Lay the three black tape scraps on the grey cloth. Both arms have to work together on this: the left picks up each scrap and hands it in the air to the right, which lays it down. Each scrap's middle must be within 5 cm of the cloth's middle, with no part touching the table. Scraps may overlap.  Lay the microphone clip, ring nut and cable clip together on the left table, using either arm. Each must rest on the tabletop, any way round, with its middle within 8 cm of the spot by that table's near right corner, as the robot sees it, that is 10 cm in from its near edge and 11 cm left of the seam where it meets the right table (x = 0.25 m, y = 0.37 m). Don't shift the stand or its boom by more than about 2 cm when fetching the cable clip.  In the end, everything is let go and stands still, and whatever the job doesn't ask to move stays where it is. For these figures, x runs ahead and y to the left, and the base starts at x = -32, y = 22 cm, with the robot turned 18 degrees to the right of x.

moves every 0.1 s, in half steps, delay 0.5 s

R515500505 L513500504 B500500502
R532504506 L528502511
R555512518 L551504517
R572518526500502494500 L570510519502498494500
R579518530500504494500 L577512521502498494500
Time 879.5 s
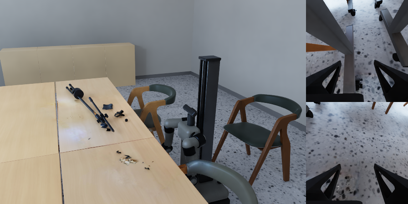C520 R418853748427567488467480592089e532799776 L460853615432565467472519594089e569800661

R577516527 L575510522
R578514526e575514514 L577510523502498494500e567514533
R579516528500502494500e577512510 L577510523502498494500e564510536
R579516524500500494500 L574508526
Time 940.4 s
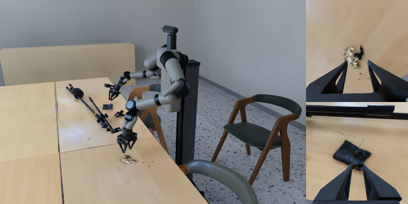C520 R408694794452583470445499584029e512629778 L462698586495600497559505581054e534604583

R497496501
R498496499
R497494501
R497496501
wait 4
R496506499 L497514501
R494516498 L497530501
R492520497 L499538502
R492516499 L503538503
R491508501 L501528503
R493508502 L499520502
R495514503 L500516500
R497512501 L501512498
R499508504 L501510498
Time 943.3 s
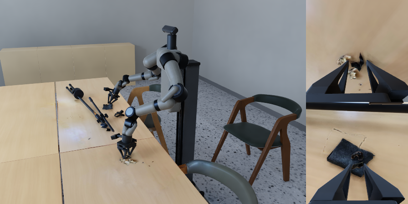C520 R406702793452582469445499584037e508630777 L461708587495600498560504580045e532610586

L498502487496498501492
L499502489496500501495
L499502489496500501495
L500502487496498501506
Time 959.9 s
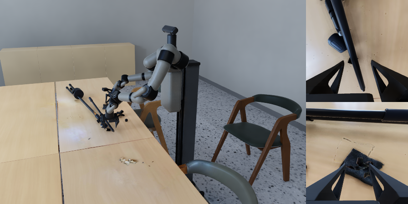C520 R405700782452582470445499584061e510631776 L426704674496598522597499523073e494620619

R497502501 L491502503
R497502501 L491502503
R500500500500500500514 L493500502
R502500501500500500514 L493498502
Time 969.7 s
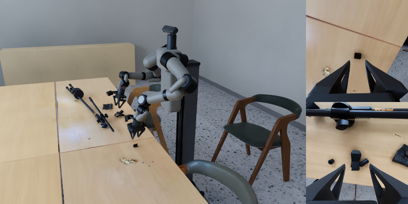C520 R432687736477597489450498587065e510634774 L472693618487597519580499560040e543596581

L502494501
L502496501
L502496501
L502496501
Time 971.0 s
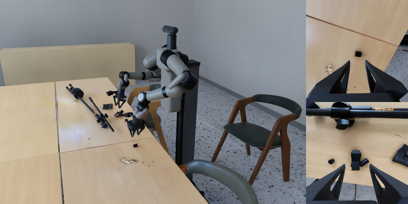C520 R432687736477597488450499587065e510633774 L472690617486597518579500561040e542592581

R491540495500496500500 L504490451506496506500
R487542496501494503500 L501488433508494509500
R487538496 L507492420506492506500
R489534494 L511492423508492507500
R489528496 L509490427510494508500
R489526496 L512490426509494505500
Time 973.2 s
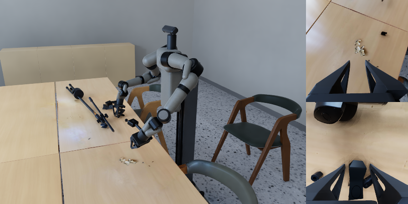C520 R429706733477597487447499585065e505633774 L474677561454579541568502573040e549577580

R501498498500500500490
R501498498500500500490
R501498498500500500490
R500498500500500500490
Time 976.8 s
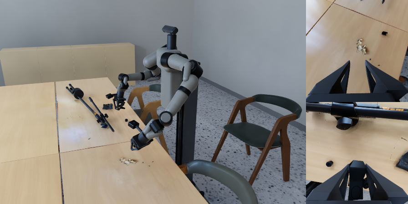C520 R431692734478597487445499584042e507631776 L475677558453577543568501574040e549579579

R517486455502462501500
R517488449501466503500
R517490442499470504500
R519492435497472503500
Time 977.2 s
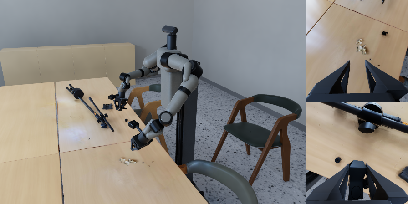C520 R435691726482597482428500569042e503622781 L475677558453577543568501574040e549579579

R519492430497474503500
R514488431497476503500
R517490430497476503500e468506470
R519492428497474503500e463502467
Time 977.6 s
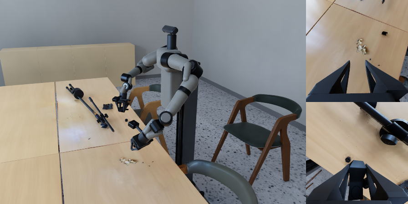C520 R441690716488597479412500548042e492611784 L475677558453577543568501574040e549579579

R511494434498476506500
R508490431498476506500
R521496429497474501500e459502457
R525496430497474501500e456498456
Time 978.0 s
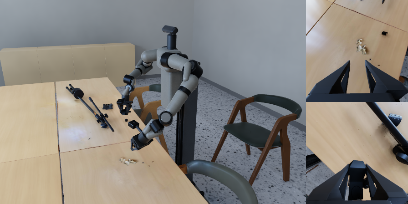C520 R449691702494597477404500528042e487613779 L475677558453577543568501574040e549579579

R513492430498474506500
R514492425496474505500
R524496428497474501500
R527498431498474499500
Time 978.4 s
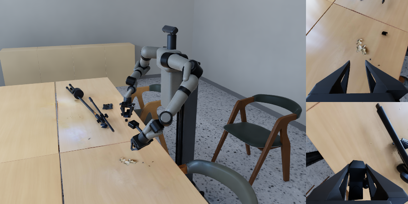C520 R455691690497597476401500511042e481615772 L475677558453577543568501574040e549579579

R524496428499474502500
R523496430499474502500e462496437
R528496427497474501500e463494433
R526494427497472501500
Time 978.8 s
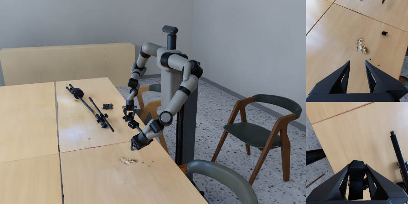C520 R461691677501597475400499493042e473616763 L475677558453577543568501574040e549579579

R531494426496472501500
R531496426497472501500
R530498428497472501500
R533494427497472501500
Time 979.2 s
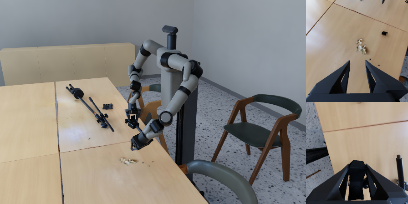C520 R467692664505597476403500476042e467617751 L475677558453577543568501574040e549579579

R530494428497472501500
R533496427497472501500
R532496428497472501500
R535496427498472499500
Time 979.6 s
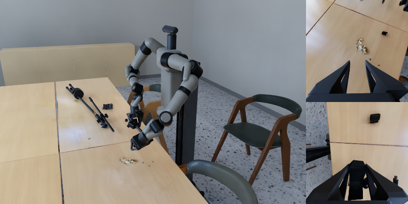C520 R473693653509597477408500461042e462617740 L475677558453577543568501574040e549579579

R535496427499472502500
R533496431499472502500
R536498430497472501500
R532502428497474501500
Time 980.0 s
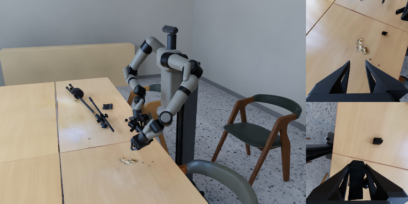C520 R479693640513597479416500445042e460616726 L475677558453577543568501574040e549579579

R534504435497476501500
R534514442498484499500
R533528446500490500500
R530538453500494500500
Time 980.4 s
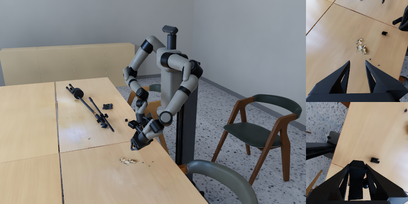C520 R486694627518597482428500431042e460615712 L475677558453577543568501574040e549579579

R532536454
R524528466
R518520477
R511510487
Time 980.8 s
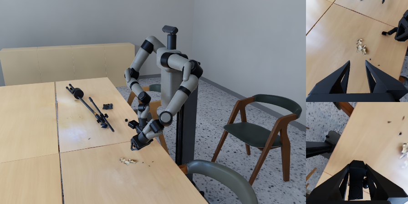C520 R491697614519597484438499422042e464615699 L475677558453577543568501574040e549579579

R504506493
R502502494499496502516
R499498496499498502516
R502496494499498502511
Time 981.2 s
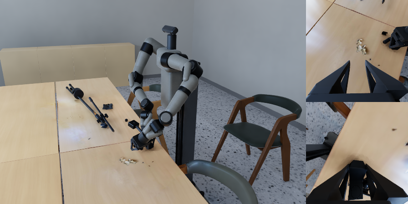C520 R496705607520597484439500421042e471619691 L475677558453577543568501574040e549579579

R501498496
R504496495
R501498498
hold
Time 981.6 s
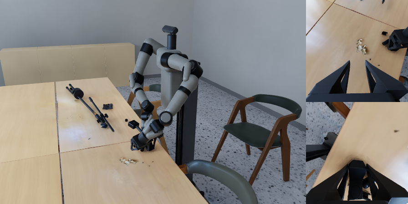C520 R496707606520597485439500421052e472620690 L475677558453577543568501574040e549579579

R501484498
R499468497
R498448499
R496438505
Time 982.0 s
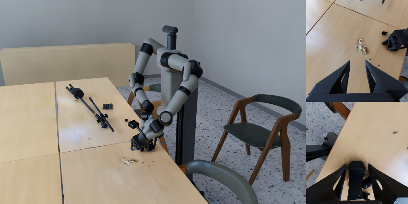C520 R497706606520597484439500421057e472620690 L475677558453577543568501574040e549579579

R490438511
R485442514
R481462532501498498495
R474476546501500498495
R466498565501502498490
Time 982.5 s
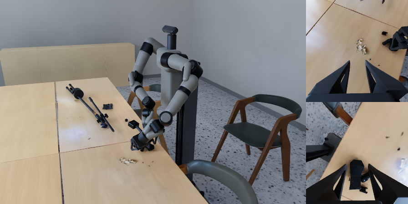C520 R498698605520597483440499420057e470617691 L475677558453577543568501574040e549579579

R462504570501502498490
R462506570501502498493
R463504566498502499500
R465502566496500499500
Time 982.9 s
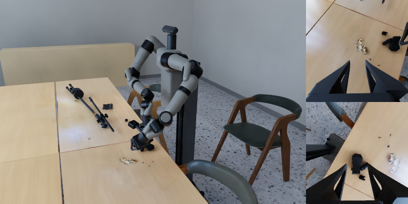C520 R496688608521596482440498420054e464612695 L475677558453577543568501574040e549579579

R465504566499500497500
R463504566499502497500
R464502564
R465502566499502497500
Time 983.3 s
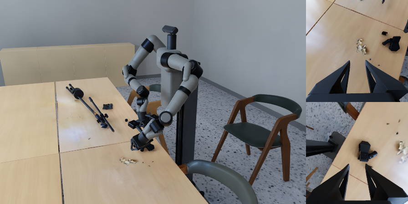C520 R490688621523596482439499421042e459611708 L475677558453577543568501574040e549579579

R465502568
R467502567499502497500
R465502566497502497500
R467504569
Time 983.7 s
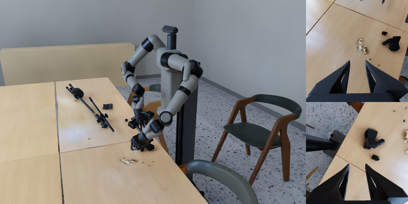C520 R484688634525595480439499421042e456607722 L475677558453577543568501574040e549579579

R465502568498502499500
R468500565496500499500
R467500567499500497500
R465502568499502497500
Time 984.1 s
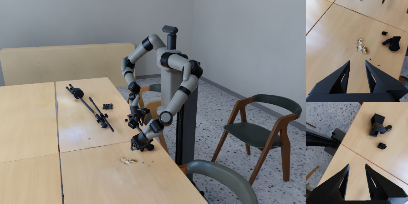C520 R478689647527594478438499422042e455602735 L475677558453577543568501574040e549579579

R467502569
R467502569499502497500
R465500566
R462502570498502499500
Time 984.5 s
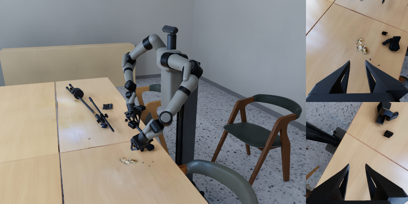C520 R472689660529593475437499423042e458596747 L475677558453577543568501574040e549579579

R465502568
R463504572501502498500
R464502570499500497500
R466502571
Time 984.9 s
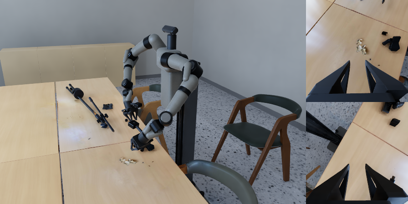C520 R467689673531591473436499423042e461590757 L475677558453577543568501574040e549579579

R472504573501500498500
R472504571499500496500
R470506572
R474510572501500496500
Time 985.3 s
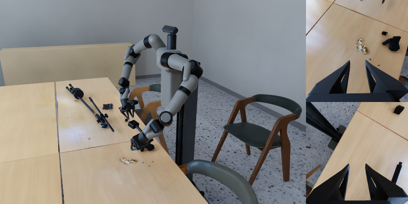C520 R460689685532590471435498424042e465585763 L475677558453577543568501574040e549579579

R479510565499500496500
R487508544
R492510535
R494510530499498496500
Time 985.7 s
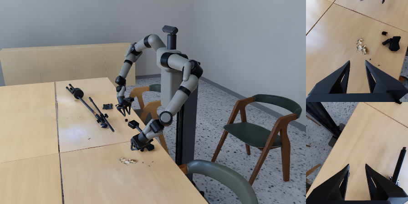C520 R453689698533589469434498425042e468582768 L475677558453577543568501574040e549579579

R491512533
R496512526
R500508519
R499506516
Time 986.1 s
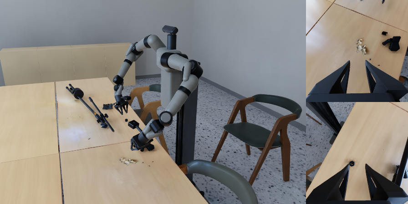C520 R448691709534588467433498426042e470582770 L475677558453577543568501574040e549579579

R499506515501498498500
R496506518
R498508518
R499506516501496498500
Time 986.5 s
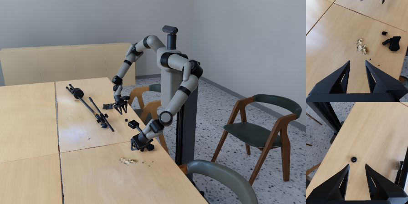C520 R446693714535588466433498426042e470583770 L475677558453577543568501574040e549579579

R501504511
R504502508
R505502504
R505502504
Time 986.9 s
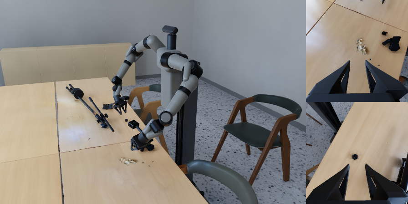C520 R445694716535587466432498426042e470584770 L475677558453577543568501574040e549579579

R505502504
R503500503
R503500503
hold
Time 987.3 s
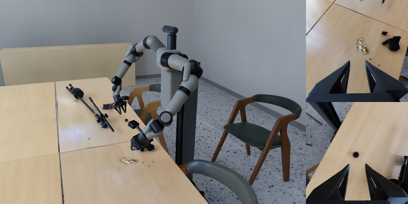C520 R444694718535587466432499427042e470584770 L475677558453577543568501574041e549579579

hold
R510516495
R520530485
R528540478
R524540478
R520536485
R514534490
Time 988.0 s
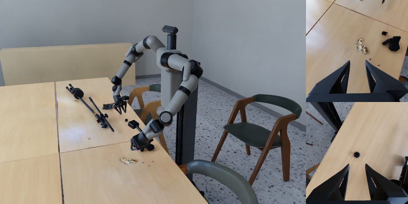C520 R445694718536587466433499426042e470584770 L475677558453577543568501574041e549579579

R508526494
R506518494
R502512494
R499508496
